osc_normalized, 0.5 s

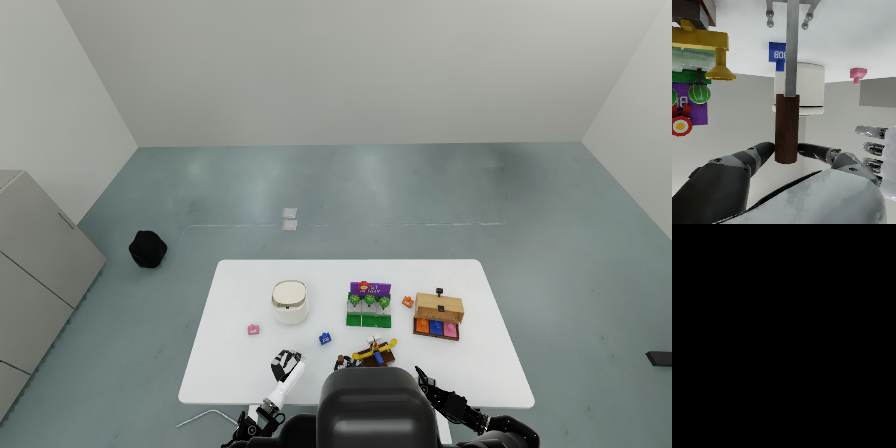R 309 27 92, 84 48 -27, -50 86 -3, 20, tips -25 138 199, -32 175 214, -39 127 163, -60 130 156, -81 134 150. L 342 208 98, 91 35 -23, 34 -94 -11, 0, tips 29 123 188, 30 160 196, 37 127 148, 58 132 141, 79 136 135. Camera -72 22 1126, 69 1 -73, -2 -100 -3

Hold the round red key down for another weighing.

[0.003, 0.000, -0.067, 0.000, 0.000, 0.000, 1.00, 0.000, 0.000, 0.000, 0.000, 0.000, 0.000, 0.000, 0.000, 0.000, 0.000, 0.000, 0.000, 0.000, 0.000, 0.000, 0.000, 0.000, 0.000, 0.000, 0.000, 0.000, 1.00, 0.000, 0.000, 0.000, 0.000, 0.000, 0.000, 0.000, 0.000, 0.000, 0.000, 0.000, 0.000, 0.000, 0.000, 0.000]
